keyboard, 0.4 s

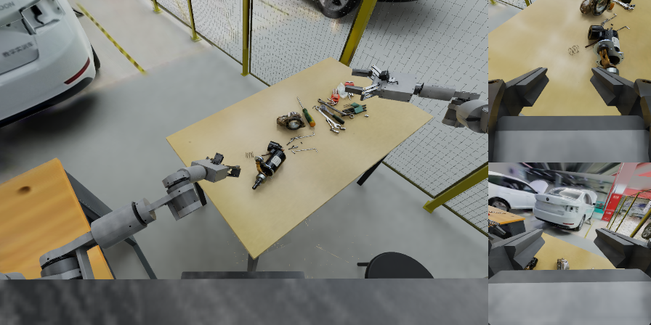R 388 531 736, -86 18 47, 44 -17 88, 74. L -58 750 504, 33 72 61, 90 -6 -42, 65. Base. Camera 870, 0 82 57, 100 0 0

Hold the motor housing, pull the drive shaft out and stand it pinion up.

L> d96 f36 s61 k1 e9 l1
